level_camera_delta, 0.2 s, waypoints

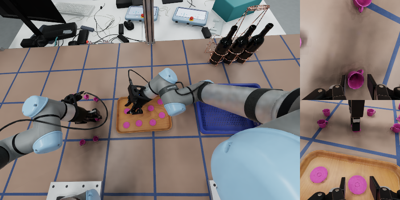R -155 656 241, -70 68 -22, -30 0 95, 43. L -331 674 192, 27 96 11, 90 -29 33, 39. Camera 697, -4 91 41, 100 5 0

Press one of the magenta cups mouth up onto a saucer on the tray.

R495507499500500500501 L501502499499500500480
